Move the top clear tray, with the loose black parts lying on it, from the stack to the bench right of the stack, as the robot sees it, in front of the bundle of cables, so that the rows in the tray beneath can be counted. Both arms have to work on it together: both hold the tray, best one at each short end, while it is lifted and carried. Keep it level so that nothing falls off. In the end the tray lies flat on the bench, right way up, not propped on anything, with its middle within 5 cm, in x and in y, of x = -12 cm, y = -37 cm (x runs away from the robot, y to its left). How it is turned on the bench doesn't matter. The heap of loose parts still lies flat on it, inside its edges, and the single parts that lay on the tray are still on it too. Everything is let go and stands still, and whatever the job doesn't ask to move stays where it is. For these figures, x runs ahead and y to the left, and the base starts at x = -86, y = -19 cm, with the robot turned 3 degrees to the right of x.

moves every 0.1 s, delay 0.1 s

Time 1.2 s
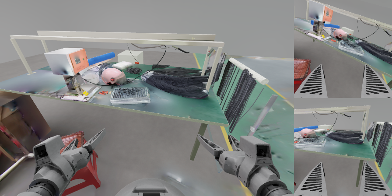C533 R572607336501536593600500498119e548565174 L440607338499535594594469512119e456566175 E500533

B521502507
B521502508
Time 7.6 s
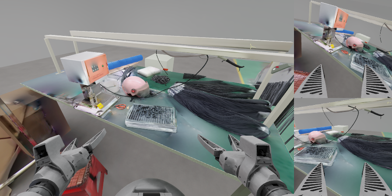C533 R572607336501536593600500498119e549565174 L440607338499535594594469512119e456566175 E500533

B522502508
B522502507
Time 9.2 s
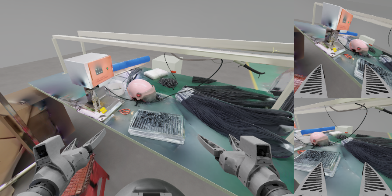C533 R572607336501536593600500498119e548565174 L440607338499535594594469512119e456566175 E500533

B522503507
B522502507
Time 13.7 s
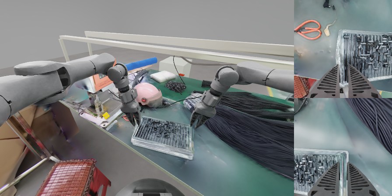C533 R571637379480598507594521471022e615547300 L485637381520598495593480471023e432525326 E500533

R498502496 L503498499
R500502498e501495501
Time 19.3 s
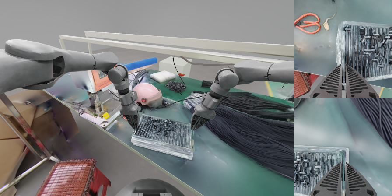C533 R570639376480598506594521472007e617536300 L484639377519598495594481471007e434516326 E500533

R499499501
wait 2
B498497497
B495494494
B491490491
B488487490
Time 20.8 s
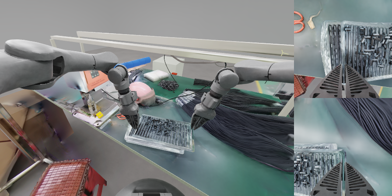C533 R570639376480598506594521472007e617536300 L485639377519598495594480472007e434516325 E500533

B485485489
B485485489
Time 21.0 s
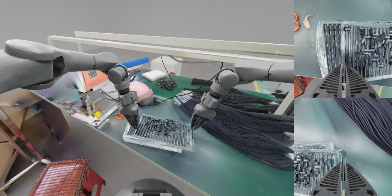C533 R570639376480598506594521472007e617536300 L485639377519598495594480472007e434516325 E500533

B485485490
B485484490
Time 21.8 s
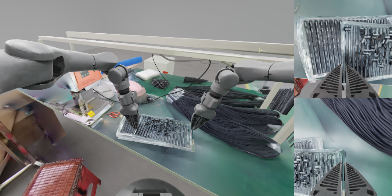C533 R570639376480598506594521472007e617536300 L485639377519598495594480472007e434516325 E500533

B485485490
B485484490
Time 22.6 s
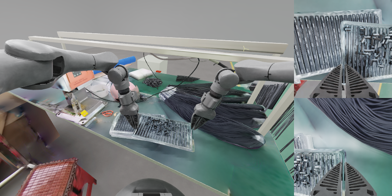C533 R570639376480598506594521472007e617536300 L485639377519598495594480472007e434516325 E500533

B485485489
B485484490
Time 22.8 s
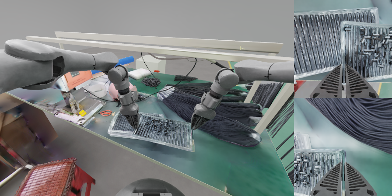C533 R570639376480598506594521472007e617536300 L485639377519598495594480472007e434516325 E500533

B485484489
B485484489
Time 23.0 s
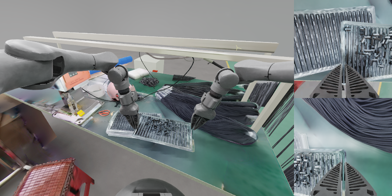C533 R570639376480598506594521472007e617536300 L485639377519598495594480472007e434516326 E500533

B485484489
B485484489
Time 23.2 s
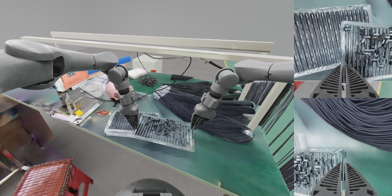C533 R570639376480598506594521472007e617536300 L485639377519598495594480472007e434516325 E500533

B485485490
B485485489
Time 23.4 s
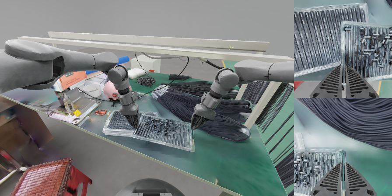C533 R570639376480598506594521472007e617536300 L485639377519598495594480472007e434516325 E500533

B485485490
B485484489
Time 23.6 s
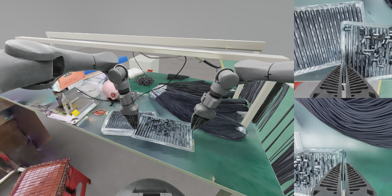C533 R570639376480598506594521472007e617536300 L485639377519598495594480472007e434516325 E500533

B485484489
B485484489
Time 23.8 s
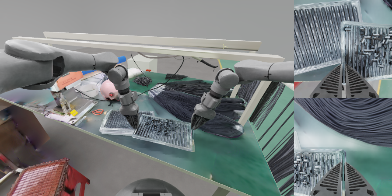C533 R570639376480598506594521472007e617536300 L485639377519598495594480472007e434516325 E500533

B485484489
B485484489
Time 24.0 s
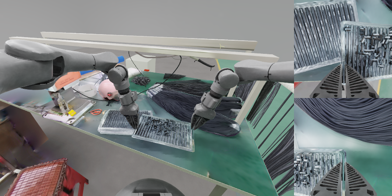C533 R570639376480598506594521472007e617536300 L485639377519598495594480472007e434516325 E500533

B485484490
B485484490
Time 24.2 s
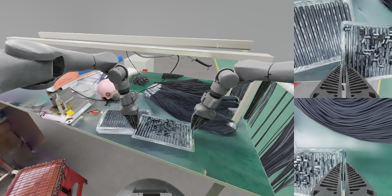C533 R570639376480598506594521472007e617536300 L485639377519598495594480472007e434516325 E500533

B485484489
B485484489
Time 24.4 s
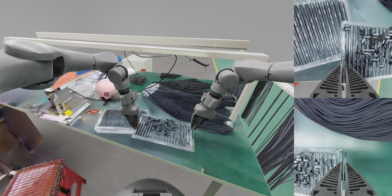C533 R570639376480598506594521472007e617536300 L485639377519598495594480472007e434516326 E500533

B485485489
B485485489
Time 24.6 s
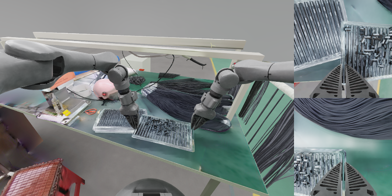C533 R570639376480598506594521472007e617536300 L485639377519598495594480472007e434516325 E500533

B485485490
B485484490
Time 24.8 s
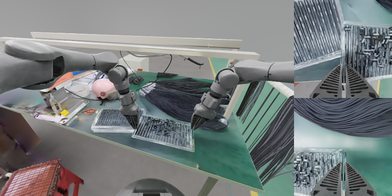C533 R570639376480598506594521472007e617536300 L485639377519598495594480472007e434516325 E500533

B485484490
B485484489
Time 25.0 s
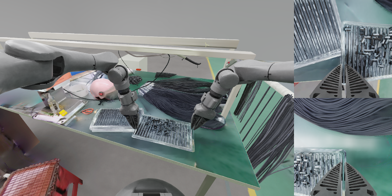C533 R570639376480598506594521472007e617536300 L485639377519598495594480472007e434516325 E500533

B485484489
B485484489
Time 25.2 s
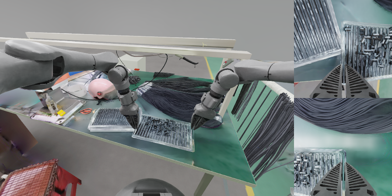C533 R570639376480598506594521472007e617536300 L485639377519598495594480472007e434516325 E500533

B485484489
B485484489
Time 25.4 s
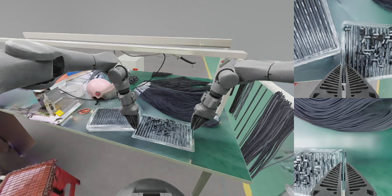C533 R570639376480598506594521472007e617536300 L485639377519598495594480472007e434516325 E500533

B488488492
B491492496
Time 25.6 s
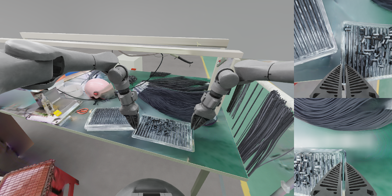C533 R570639376480598506594521472007e617536300 L485639377519598495594480472007e433516325 E500533

B495495498
hold
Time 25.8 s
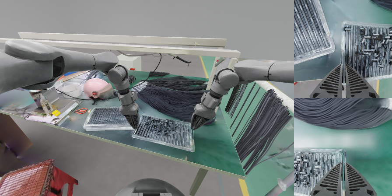C533 R570639376480598506594521472007e617536300 L485639377519598495594480472007e434516326 E500533

hold
hold
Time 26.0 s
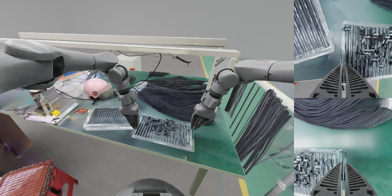C533 R570639376480598506594521472007e617536300 L485639377519598495594480472007e434516325 E500533

hold
R501503498 L503503498
R503506496 L505506496
R504514494 L506513494
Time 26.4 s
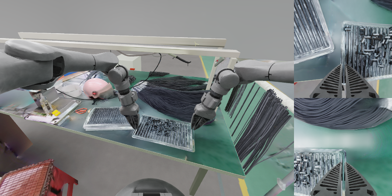C533 R571640376480598507594521473007e617536299 L485640377519598495594480472007e433516326 E500533

R504521493 L505519494
R501524494 L503522496
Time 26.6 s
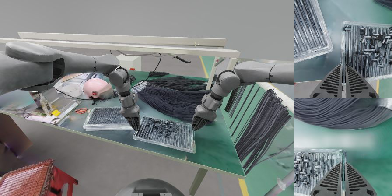C533 R572643375480598507594522473007e618537299 L486643376519598495594480472007e433518326 E500533

R500523496 L502520498
R500518497 L502515499
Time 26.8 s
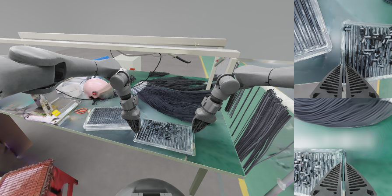C533 R572647375479598507594522473007e617539299 L486647375519598495594480472007e434520326 E500533

R500515498 L502512500
R500514499 L502510500
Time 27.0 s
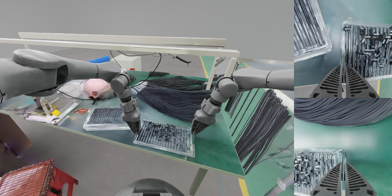C533 R572649374479598507594522473007e617540299 L486650375519598495594480472007e434522326 E500533

R500513498 L502509500
R500511498 L502507500
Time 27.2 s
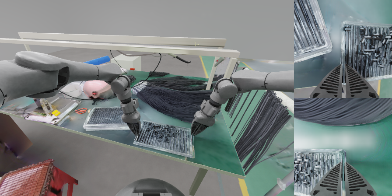C533 R572651374479598507594522473007e617540299 L486652375519598495594480472007e435523326 E500533

R500507498 L502504501e504497501
R500507499 L502503501e504496501
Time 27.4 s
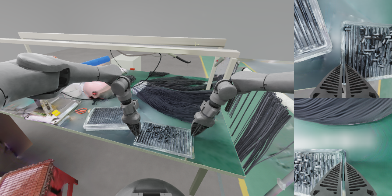C533 R572652374479598507594522473007e616541299 L486653375519598494594480472007e436523326 E500533

R500508499 L502502502
R500509498 L502504501
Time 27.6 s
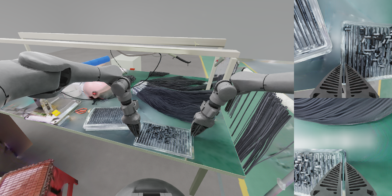C533 R572653375479598507594522473007e616541299 L486653375519598495594480472007e436523327 E500533

R500508498 L502504500
R500507498 L502504500
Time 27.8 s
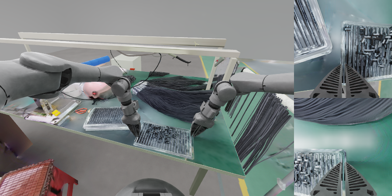C533 R572654375479598507594522472007e616542300 L486654375519598495594480472007e437523327 E500533

R500506498 L502502500
R500504498
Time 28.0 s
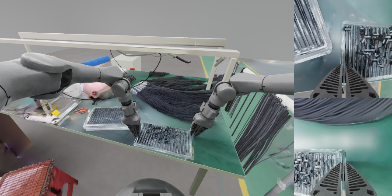C533 R572654375479598507594522472007e616542300 L486655375519598495594480472007e437524327 E500533

R500503498
R500503498
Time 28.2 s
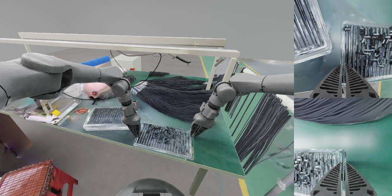C533 R572655375479598507594522472007e616542300 L486655375519598495594480472007e437524327 E500533

R500504498
R500503498
R500503498
R500503498
R500504497 L501501500
R500505497 L501502500
R500504498499500500516 L501501500500500500516
R500503498499500500516 L501501500500500500516
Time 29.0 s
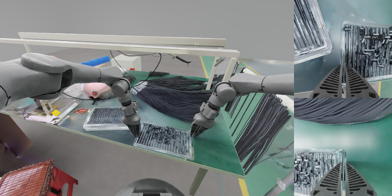C533 R572655375479598507594522472007e616542300 L486655375519598495594480472007e437524327 E500533

R500501497499500500514 L501499500500500500514
R502500496 L498498500
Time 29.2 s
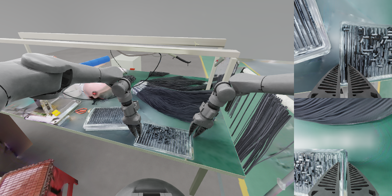C533 R571655375478597507593523472021e616542300 L487655375520598495594479472021e437524327 E500533

R503495497 L498492500
R503489498 L497487502
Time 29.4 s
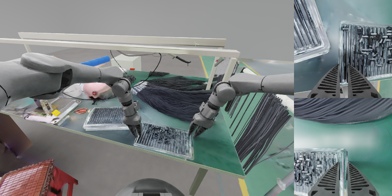C533 R571654375478597507593523472021e616542300 L488654374520598494594479472021e437523327 E500533

R503476498 L496474502
R503464499 L496463501
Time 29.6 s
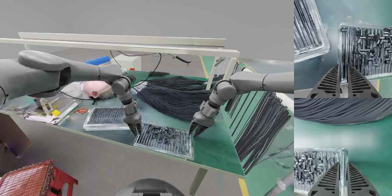C533 R570649374478597506593522472021e617540299 L488649375520598494594479473021e435520326 E500533

R507458500500500499514 L492457502501501501515
R509457499500500499514 L489457503501501501515
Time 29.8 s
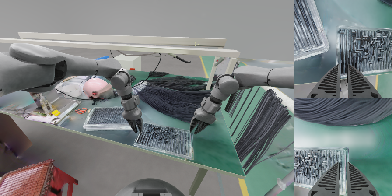C533 R571643374478597506593522472024e618537299 L489643375521598495594479473024e434517326 E500533

R511467498500500499523 L486466503501500501523
R512477498500500499517 L485476504500500502517
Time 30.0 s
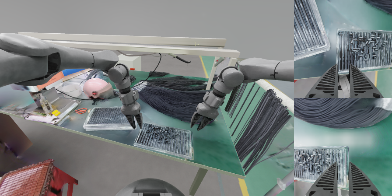C533 R572633374479597506593522472042e619534297 L487633375521598495594478472041e432511324 E500533

R509491497500500499509 L489489502500501502509e502490499
R505499497 L493497501
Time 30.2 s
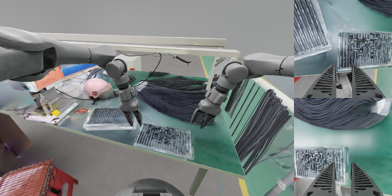C533 R573630374478597507593523472050e620532297 L485630376521598495594479473049e432509324 E500533

R504503497 L496500501
R505503498 L495502502
